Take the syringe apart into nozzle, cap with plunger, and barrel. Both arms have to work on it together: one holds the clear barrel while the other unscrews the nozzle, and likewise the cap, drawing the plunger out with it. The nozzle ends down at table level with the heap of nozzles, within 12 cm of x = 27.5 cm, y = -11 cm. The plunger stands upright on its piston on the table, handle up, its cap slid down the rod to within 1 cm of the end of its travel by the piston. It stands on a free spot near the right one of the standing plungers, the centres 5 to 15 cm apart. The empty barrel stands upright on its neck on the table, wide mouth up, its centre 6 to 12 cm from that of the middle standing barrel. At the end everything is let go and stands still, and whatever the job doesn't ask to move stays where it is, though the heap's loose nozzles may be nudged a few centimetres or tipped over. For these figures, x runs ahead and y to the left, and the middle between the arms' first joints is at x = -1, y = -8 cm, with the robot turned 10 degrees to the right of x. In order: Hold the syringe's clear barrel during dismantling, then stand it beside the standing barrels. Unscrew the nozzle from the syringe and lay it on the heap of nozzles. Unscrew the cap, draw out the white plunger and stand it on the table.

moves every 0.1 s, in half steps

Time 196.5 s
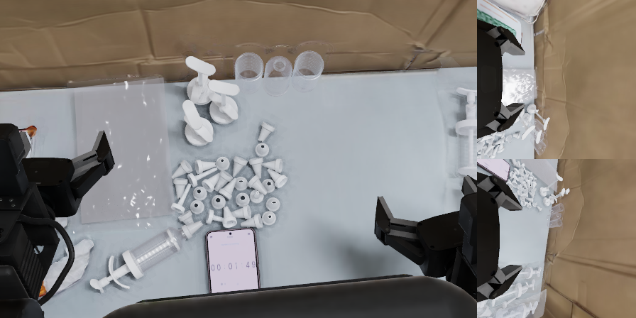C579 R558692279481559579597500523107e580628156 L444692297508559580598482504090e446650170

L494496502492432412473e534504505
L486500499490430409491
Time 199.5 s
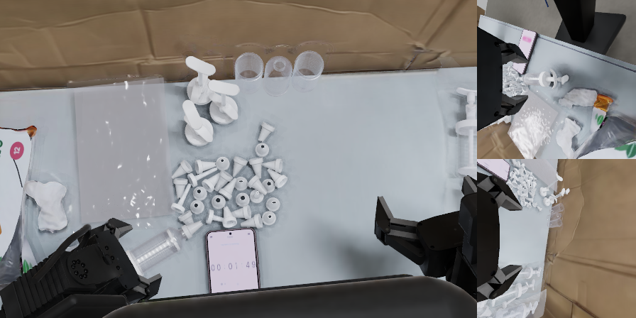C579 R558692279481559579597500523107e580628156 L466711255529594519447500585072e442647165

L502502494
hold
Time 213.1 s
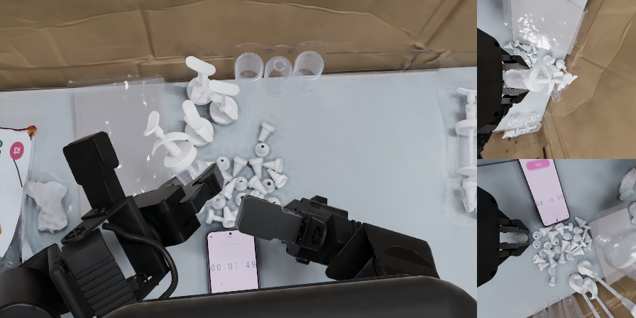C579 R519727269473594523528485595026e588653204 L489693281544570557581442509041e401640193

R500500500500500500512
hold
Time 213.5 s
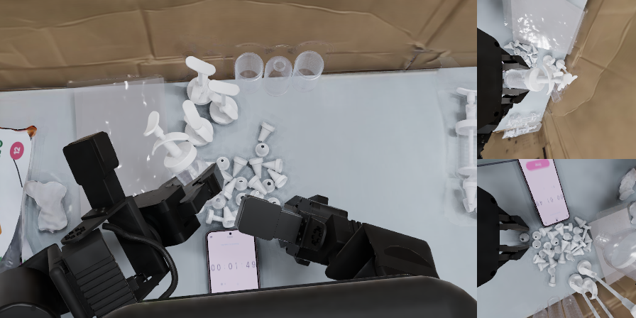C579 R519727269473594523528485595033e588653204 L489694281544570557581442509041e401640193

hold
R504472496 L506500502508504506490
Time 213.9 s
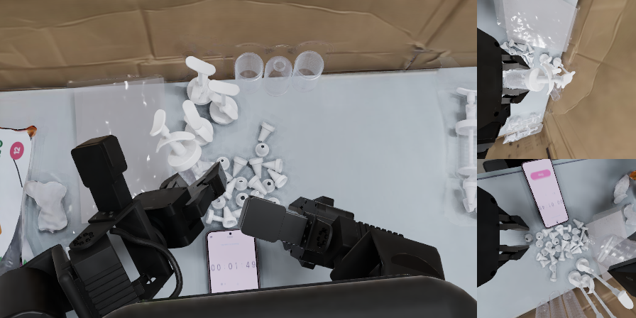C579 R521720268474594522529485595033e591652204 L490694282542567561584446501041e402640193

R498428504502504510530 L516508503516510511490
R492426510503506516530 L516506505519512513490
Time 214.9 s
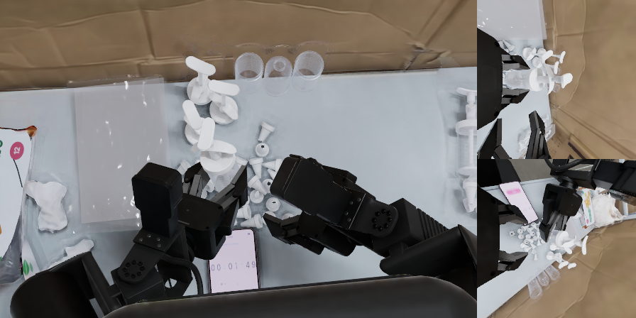C579 R513691275447579532545494589063e587651192 L497696284541553574591473468041e405644195

R483454519503510524500 L516504507519512513490
R487458517503508520500 L516506505514510511490
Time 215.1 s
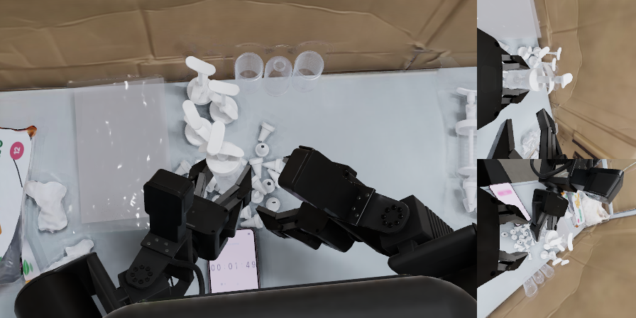C579 R512687277442574535548497588063e585651190 L498697285542550576591480463041e406645196

R491468516501508516500 L512504505512506509490e512508499
R489470514501508516500 L510504504514506509490e512508497
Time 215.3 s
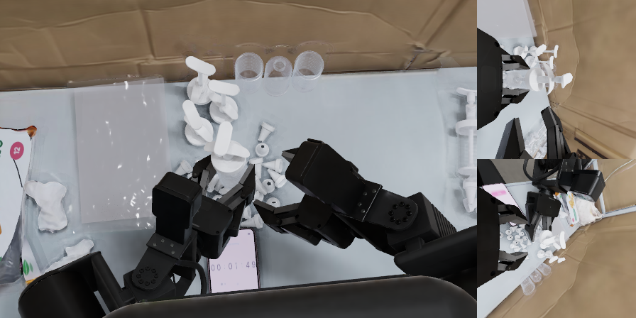C579 R510684278438570536551500586063e583651188 L500697286542547577590485459041e407645196

R491472512503506512500e496500496 L510508500510506506490
R494478508502504510500e504498500 L508506500508506504490
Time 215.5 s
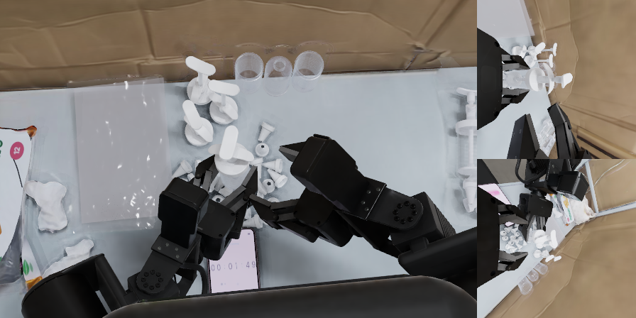C579 R509681279436567538552502585063e582651187 L500698286543546578590489457041e408646196

R498482508502504508500 L508502502508504504490
R498482510502504506500 L506502502506502502490
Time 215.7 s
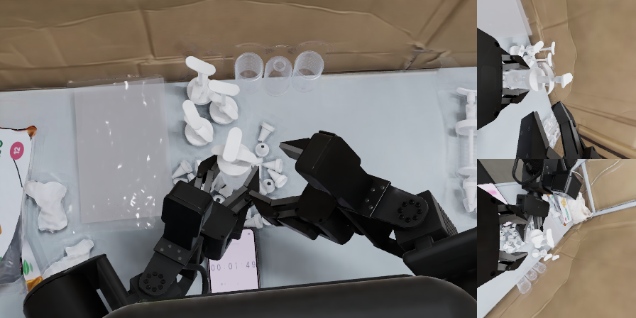C579 R509680280435565539553502585063e582651187 L501698286544544578589492455041e408646197

R496488504 L504502502
R498494502 L506504502508504504490
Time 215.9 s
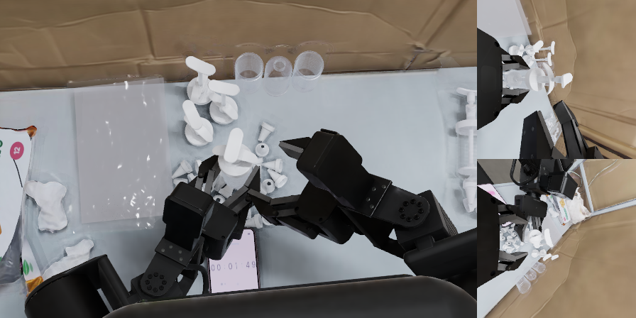C579 R509679280435565539554503584063e582651187 L501698286544543579589493455041e408646197

R498496502e516498509 L512504505514508511490
R498496502e518498509 L514506505516510511490
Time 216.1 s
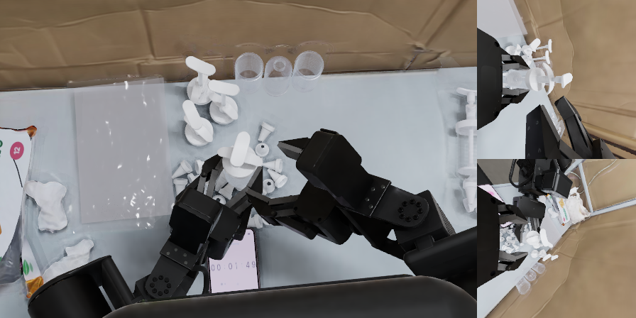C579 R509679280434565539554503584063e583651188 L502698286545541580587499451041e409646198

R502496504 L512504505512508507490
R500496502 L506504502504502504490
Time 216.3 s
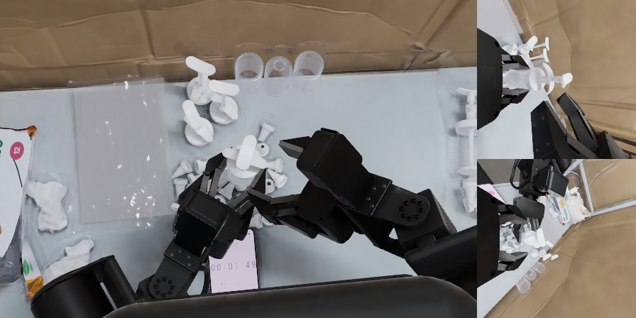C579 R509679280435565539554503584063e583651188 L503699287546539580586503449041e409647199

hold
hold
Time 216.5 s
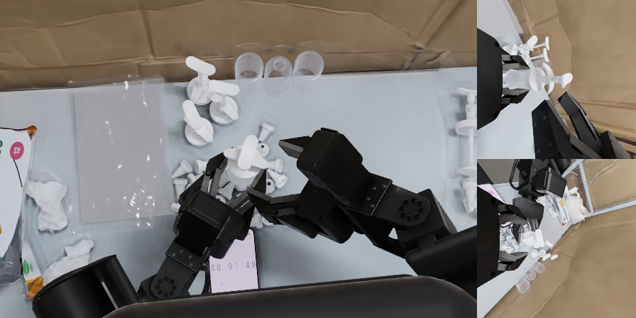C579 R509679280434564539554503584063e583651188 L503699287545539580586504449041e409647199

hold
hold
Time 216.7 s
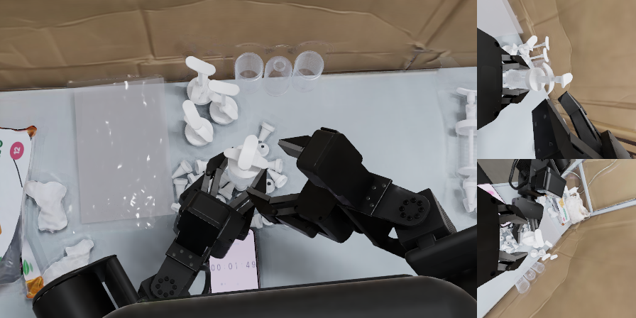C579 R509678281434564540554503584063e583651188 L503699287545539580586504450041e409647199

hold
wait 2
R486516509
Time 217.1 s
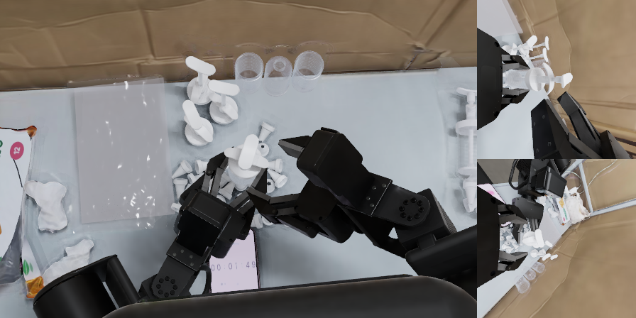C579 R508679281435564540554503584063e583651189 L503699287545539580586504450041e409647199

R473528517
R469528517498502502500
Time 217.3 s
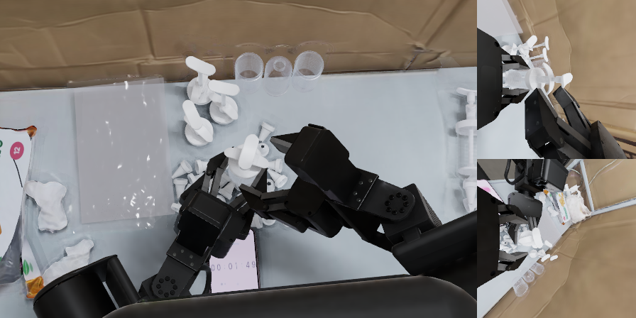C579 R506682282435565540554503584063e581652190 L503699287545539580586504450041e409647199

R482514509
R486512507e505504518
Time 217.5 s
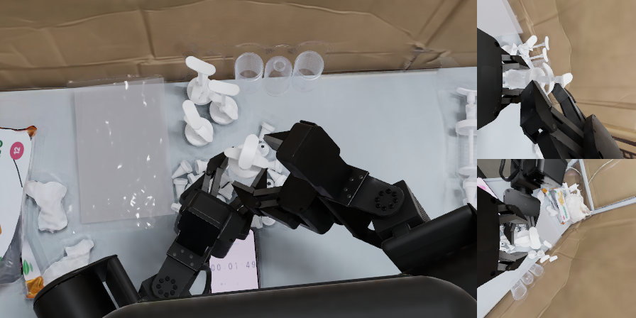C579 R504683283434564540554504584063e580653191 L503699287545539580586504450041e409647199

R486516509e509506522
R490518510
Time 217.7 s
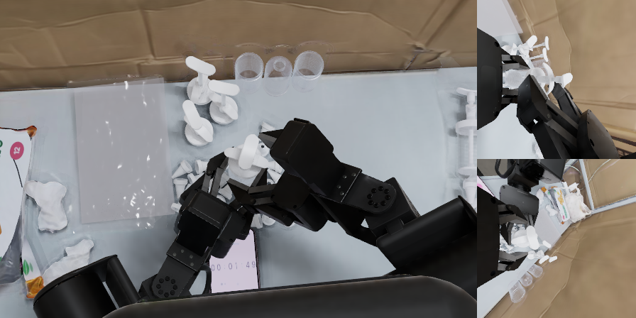C579 R503685284435564540555504584063e581653193 L503699287545539580586504450041e409647199

R490512506
R490508504
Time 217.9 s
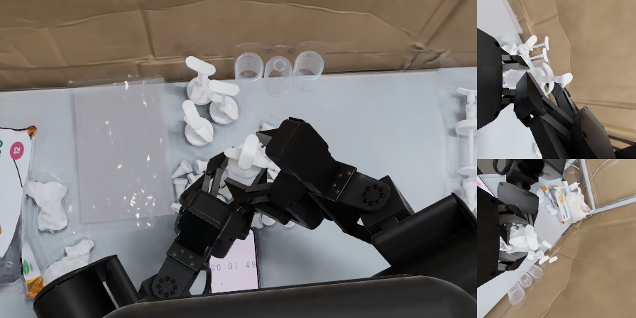C579 R502686285435564540554503584063e581653194 L503699287545539580586504450041e409647199

R492506504
R494504504498500500460e505502514
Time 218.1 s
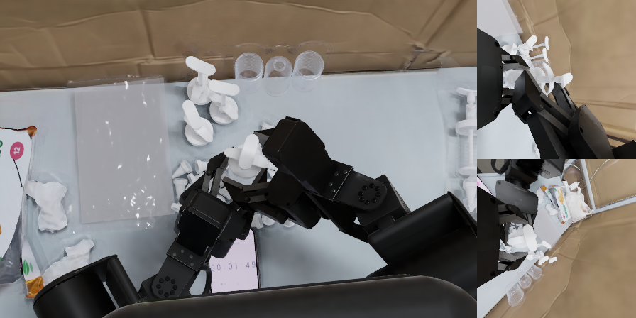C579 R501686285434564540554504584057e580653195 L503699287545539580586504450041e409647199

R498502502498500500460e507502512
R502500502500500500460
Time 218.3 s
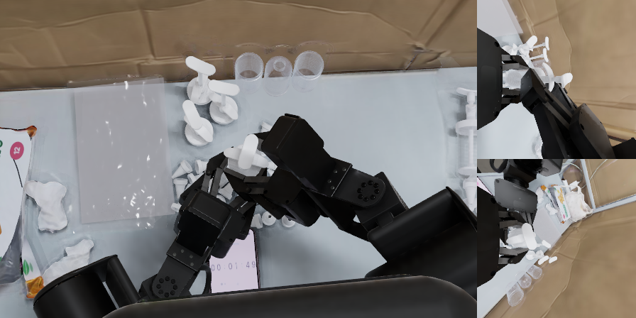C579 R501686286435565540555504584045e581654196 L503699287545539580586504450041e409647199

R498500498500500500460
R498500498500500500460
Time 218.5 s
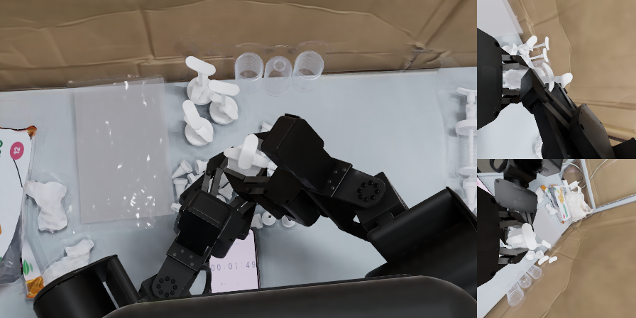C579 R501686286435565540555504584045e581654196 L503699287545539580586504450041e409647199

R498500498500500500460
R498500498500486502490 L502500498500516498490
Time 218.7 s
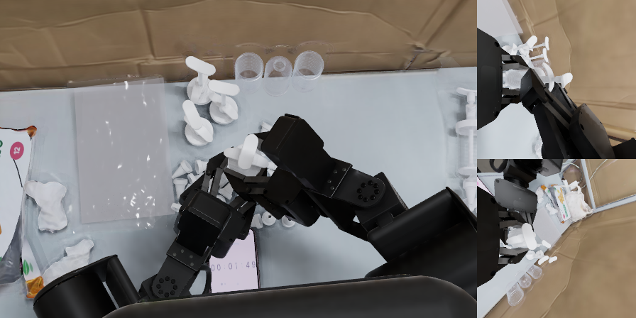C579 R501687285434565539553504585045e582654197 L503699287547539579585503448041e409646199

R498500496500474502490 L504500496500532498490
R496498500502470500490 L502498500500538500490
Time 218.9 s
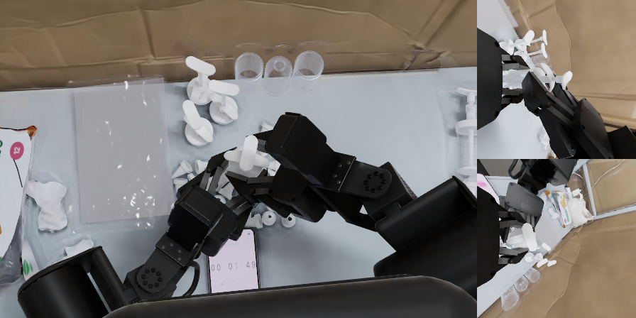C579 R501687285431564532545504589045e586653200 L504699286557539572578502438041e405645202

R496496500502470500490 L500498500498538500490
R496496500502468502490 L500498500498538500490
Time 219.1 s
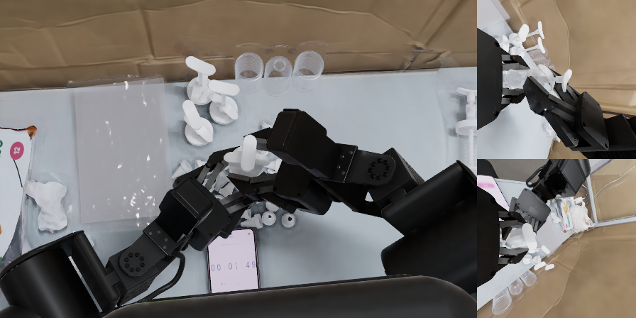C579 R501687285427564524535504594045e589653205 L504699285567540563568502427041e402642205

R496496500502468502490 L500498500500538500490
R496496500504470502490 L500498500500538498490
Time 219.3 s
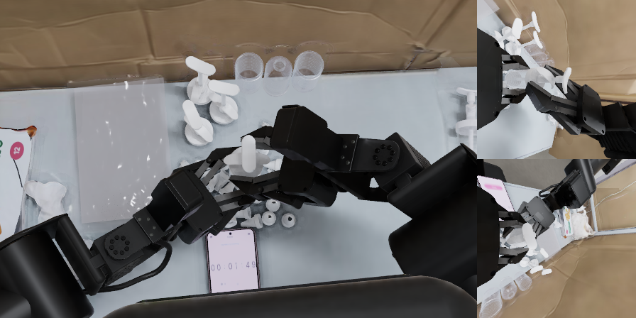C579 R501686285425564518526504596045e592652208 L505699285573540556560501420041e400641208

R496496502504470500490 L500498500498536498490
R498496500502470500490e528488553 L500500500498536500490
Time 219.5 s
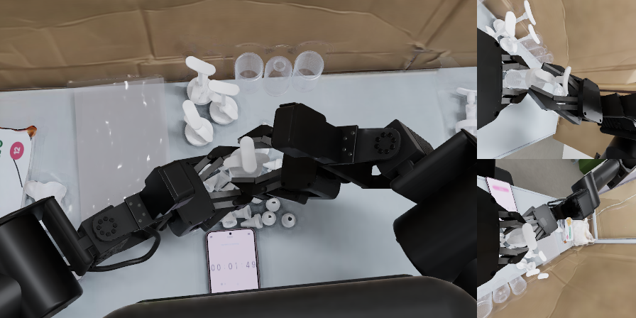C579 R501686284423563508513503599045e595651214 L505699284582539541545500411041e399639212

R498494502502470502490 L500498502500536500490
R498494502504470502490 L500500502500536500490
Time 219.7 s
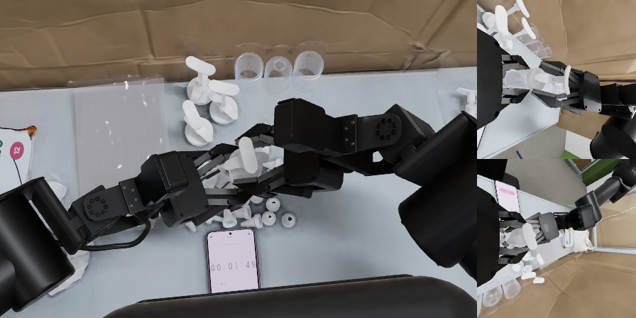C579 R500686284422563500502503600045e598650219 L505699283587539529532499405041e399639216

R498496504504470500490 L500500504500536500490
R500492506502482500490 L500500506500520500490
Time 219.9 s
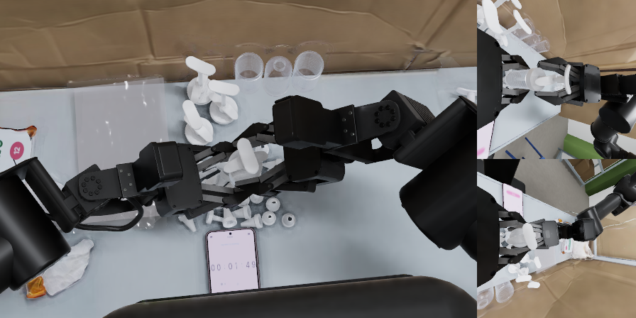C579 R500686284422563493492502600045e598649223 L505699283590539519521499402041e400639219

R500488508 L500500508e508506502
R498492502 Le506506494
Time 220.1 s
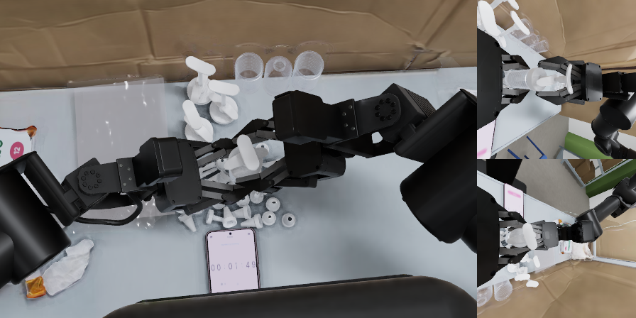C579 R500685284423563492491502600045e599648224 L505699284590539518520499402041e400639219

R498494502
R498496500
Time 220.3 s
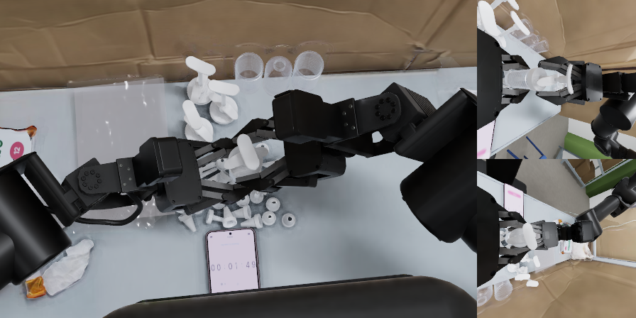C579 R500685284423563492491502600045e599648224 L505698284590539518520499402041e401639219

hold
hold
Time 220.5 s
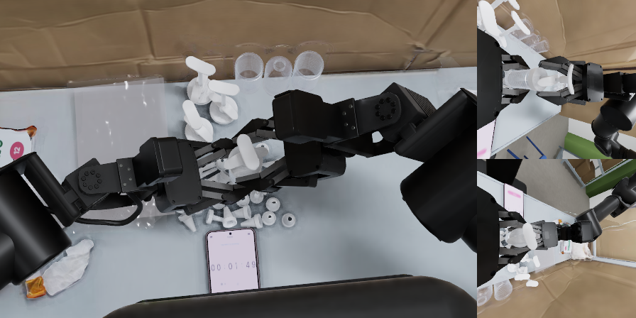C579 R500685284423563492491502600045e599648224 L505699284590539518520499402041e401639219

hold
hold
R500468502 L500504502
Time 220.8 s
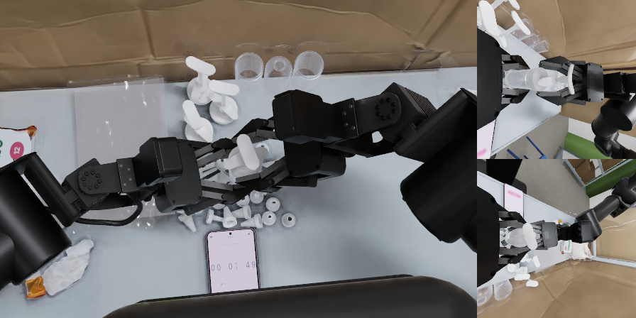C579 R500684284423563492491502600045e599648225 L505699284590539518520499402041e401639219

R502438502 L500510500
R502454504 L498510500
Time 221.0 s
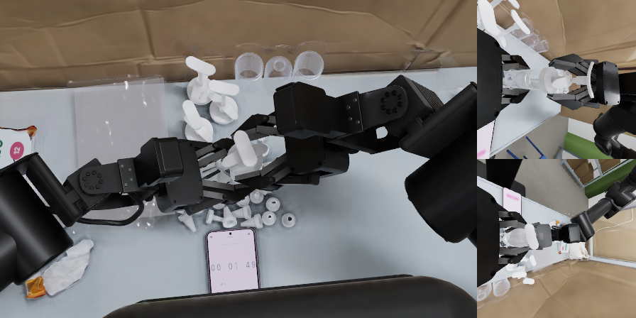C579 R500677284422562492491502600045e599648226 L505699284590539518520499402041e401640219

R504456506 L498510500
R508442504 L498510500
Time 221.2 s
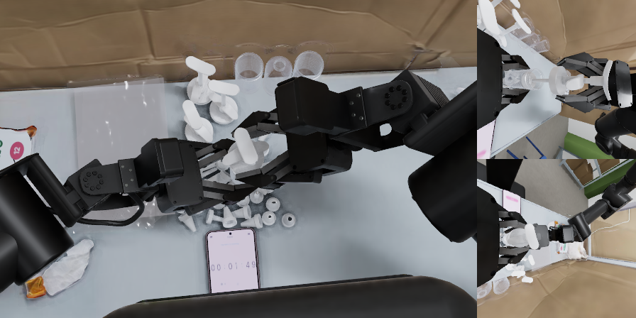C579 R500673284422562491491503600045e599648227 L505700284590539518520499402041e401640219

R506430506 L496512500
R530460497502516498490 L496510500
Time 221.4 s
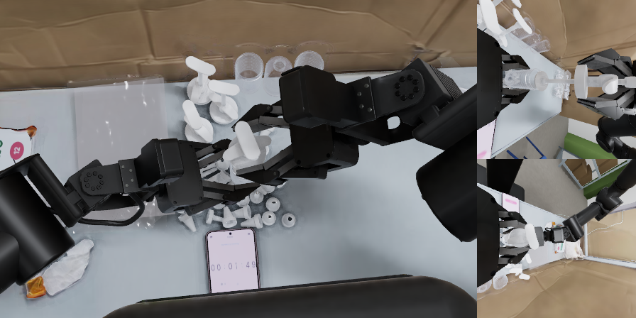C579 R501666284422562493493502600045e600647228 L505701284590539518520499402041e402640219

R556486490502532496490 L498506500
R571502477498536496490 L523504519500484500490
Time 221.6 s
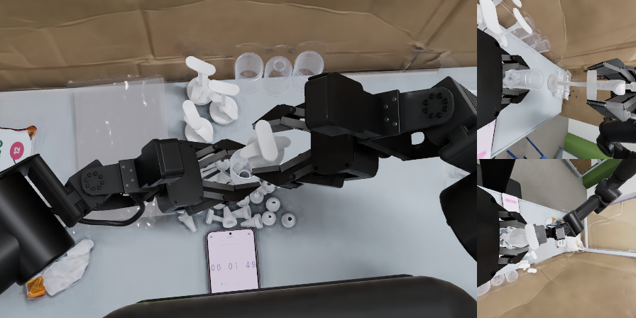C579 R507665283423563503505501600045e602647221 L506701285590539521523499403041e403641219

R571502475498536498490 L544508536502468500490
R545504484498522498490 L539500518500482498490
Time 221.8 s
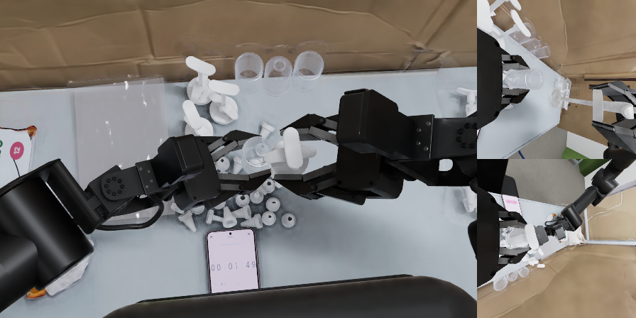C579 R513665281424563511516501599045e604646212 L510702288587539530533500406041e405643218

R545512486498522498490 L539500520500482496490
R558516491500532498490 L544504540502468498490
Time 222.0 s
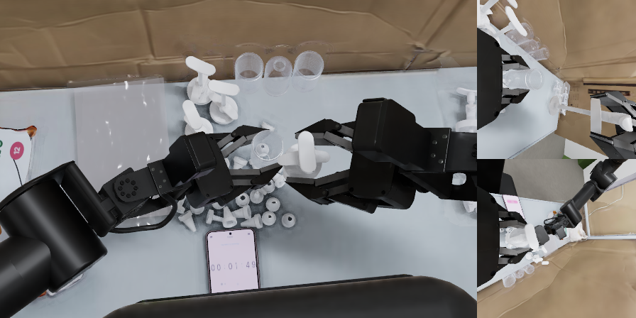C579 R518665281425564519524500597045e605645205 L514702292584538538541500409041e408645218

R541514488498522498490 L537504520500478498490
R540526492496522498490 L537504518500480498490
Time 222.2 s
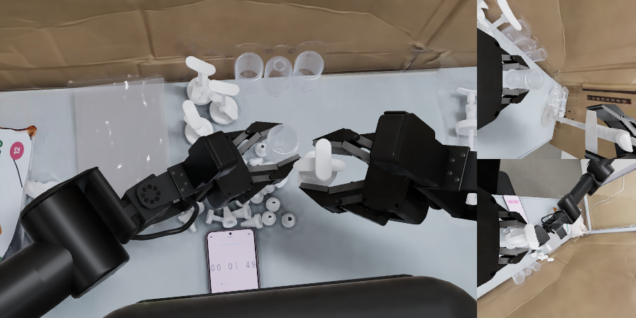C579 R522667280427564524532500595045e604643197 L518702294581537545548500412041e413648217

R556538500498530498490 L542506536500470500490
R544534494496522498490 L539502522500480498490
